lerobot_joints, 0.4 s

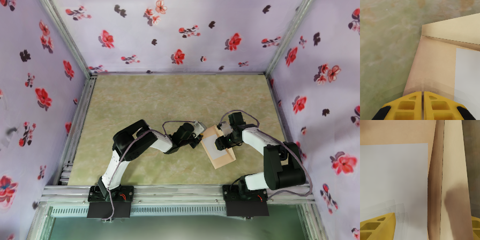R joints 10 80 36 -32 -11 -13, 240 -230 28, 20 24 -95, 41 -90 -14, 49. L joints -54 123 57 34 0 0, 301 -119 18, 49 -68 -53, -81 -59 0, 0. Camera -175 -1 960, 51 -1 -86, -1 -100 0
{"right_j1.pos": 9.9, "right_j2.pos": 79.7, "right_j3.pos": 36.0, "right_j4.pos": -31.8, "right_j5.pos": -11.4, "right_j6.pos": -12.8, "right_grip.pos": 52, "left_j1.pos": -54.5, "left_j2.pos": 122.6, "left_j3.pos": 56.6, "left_j4.pos": 34.1, "left_j5.pos": -0.4, "left_j6.pos": -0.5, "left_grip.pos": 0}

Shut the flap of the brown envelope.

{"right_j1.pos": 11.5, "right_j2.pos": 77.9, "right_j3.pos": 35.7, "right_j4.pos": -29.1, "right_j5.pos": -4.1, "right_j6.pos": -11.5, "right_grip.pos": 53, "left_j1.pos": -54.3, "left_j2.pos": 122.8, "left_j3.pos": 57.2, "left_j4.pos": 32.5, "left_j5.pos": 0.1, "left_j6.pos": -0.3, "left_grip.pos": 0}
